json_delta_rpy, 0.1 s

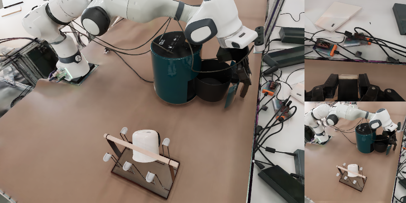R 934 72 130, 51 2 -86, 4 -100 0, 37. Camera 831 -556 646, -34 56 -75, 91 39 -12

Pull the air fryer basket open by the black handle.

{"arm": {"grip": 0.08}}
